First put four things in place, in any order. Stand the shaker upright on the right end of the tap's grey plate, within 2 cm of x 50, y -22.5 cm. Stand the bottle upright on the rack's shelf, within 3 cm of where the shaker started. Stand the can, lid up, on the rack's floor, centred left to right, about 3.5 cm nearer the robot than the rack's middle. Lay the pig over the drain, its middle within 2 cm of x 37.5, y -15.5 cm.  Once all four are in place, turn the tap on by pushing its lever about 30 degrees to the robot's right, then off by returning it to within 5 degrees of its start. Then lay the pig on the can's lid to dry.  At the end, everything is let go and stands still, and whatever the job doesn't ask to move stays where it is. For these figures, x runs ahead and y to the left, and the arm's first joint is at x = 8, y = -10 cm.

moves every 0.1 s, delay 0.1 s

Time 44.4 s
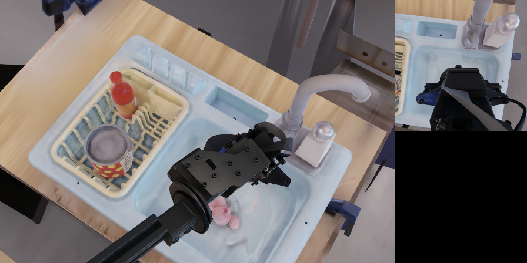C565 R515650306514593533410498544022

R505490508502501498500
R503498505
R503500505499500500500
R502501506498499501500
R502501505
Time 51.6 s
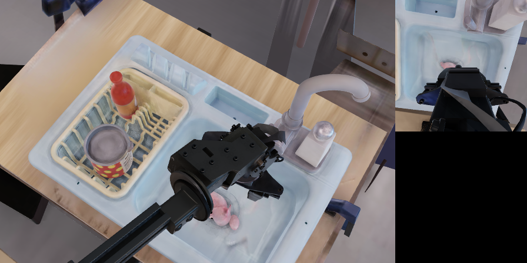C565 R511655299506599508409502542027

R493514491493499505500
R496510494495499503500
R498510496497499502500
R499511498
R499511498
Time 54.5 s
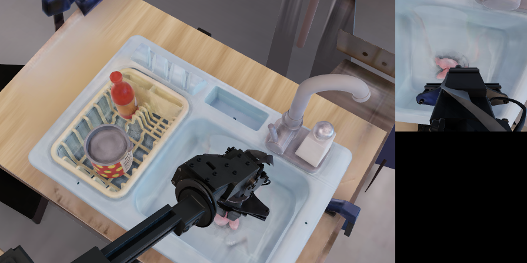C565 R508670296499600500409500541002

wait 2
R500489500
R500479500
R500475501
R500476501
R500484500
R500491500
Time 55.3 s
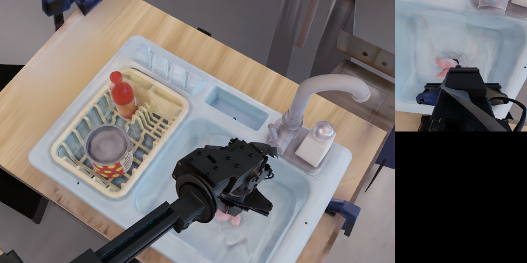C565 R509664296499600499409499541002

R500495499
R500495499
R500495500
R499495500
R500496500
R500497500
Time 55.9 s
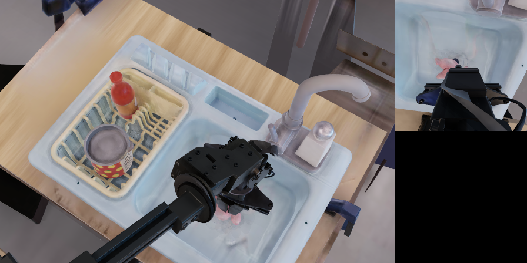C565 R508663296499600499409499541002

hold
hold
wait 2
R497491501
R495482503501501500499
R488476507
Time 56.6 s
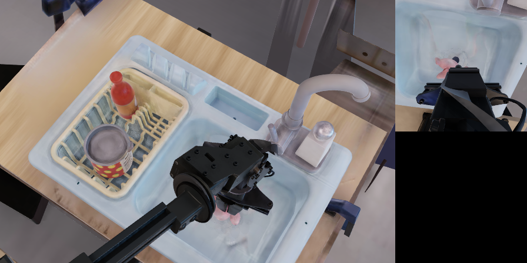C565 R508660295499600499409499541002

R479474510
R470481513501498501499
R467488515
R466493515
R464495515500498501499
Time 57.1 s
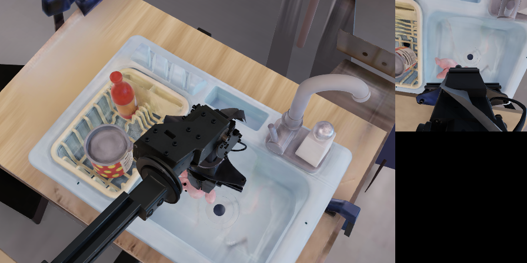C565 R498651301499600500409499542002

R464496515
R464497514500498502499
R464498514
R465499514
R477500509499498502499
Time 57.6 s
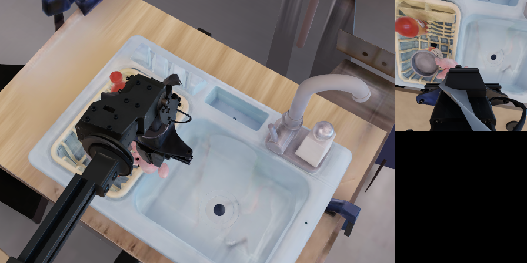C565 R482649309499600500409499542002

R481502508
R482503510
R481504510501499501499
R483504509
R489504506
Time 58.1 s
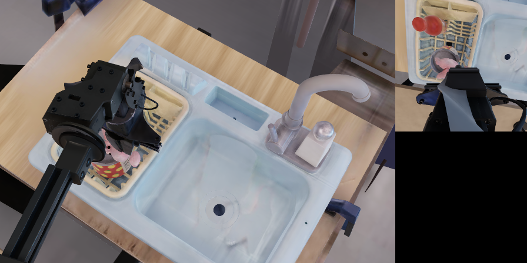C565 R473648312498600501409498541002

R492507504
R493509503
R493510503
R493511503
R493511503
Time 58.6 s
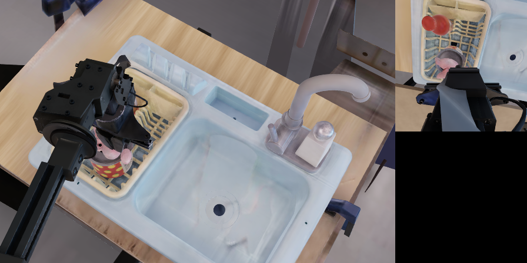C565 R471649313498600501409498540002

R493511503
R494508503
R496506502
R497505502
R497505502
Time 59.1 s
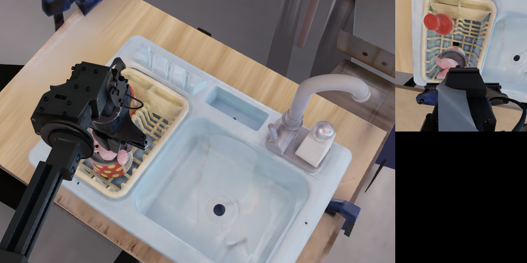C565 R469651314498600501408498540002

R498505502
R498505502
R498503501
R499502501
hold
hold
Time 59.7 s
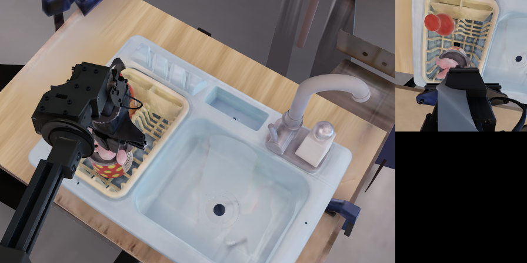C565 R469652314497600501408497540002

hold
hold
R499500500499499500522
R499500500499499500522
R500499500500500500515
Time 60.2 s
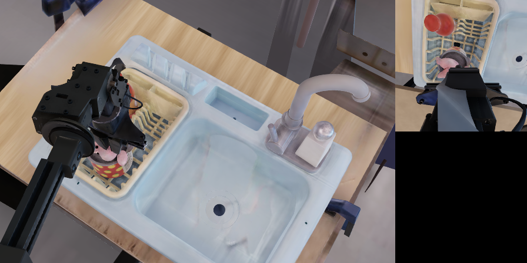C565 R469652314497600500408497540007

hold
hold
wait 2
R500488499
R500478498
R504469497
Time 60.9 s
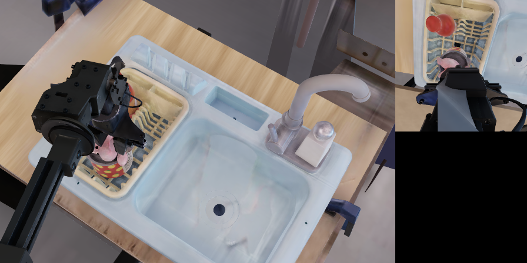C565 R469651314497600500408497540022

R507467496
R510465493
R512467490
R513472489
R512477490
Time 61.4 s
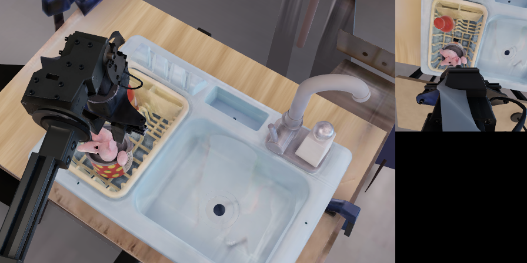C565 R471637312497600499408497539022

R508487494
R505493497
R503497498
R502497497
R503497498
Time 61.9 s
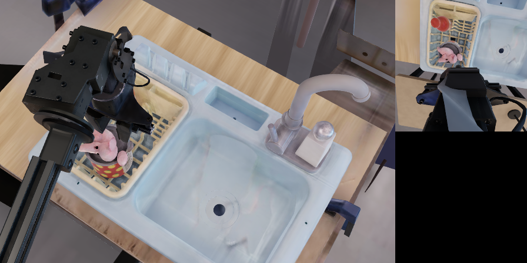C565 R473633311497600499408497540022

R502498498
R501498499
hold
hold
hold
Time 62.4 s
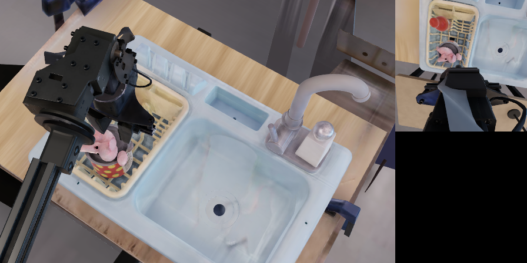C565 R473632310497600500408497540022

hold
hold
hold
hold
hold
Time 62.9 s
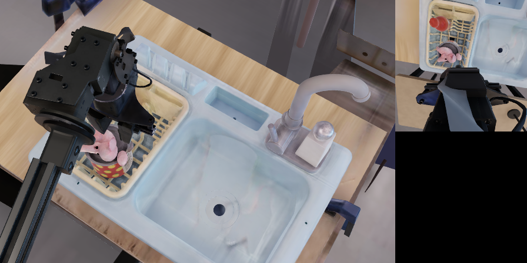C565 R473632310497600500408497540022

hold
hold
hold
hold
hold
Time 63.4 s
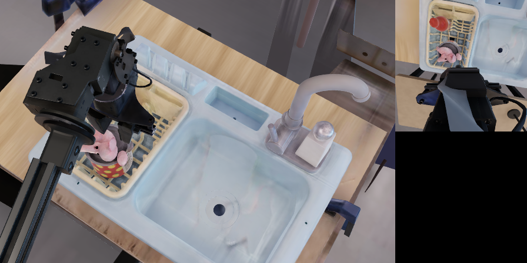C565 R473632310497600500408497540022

done
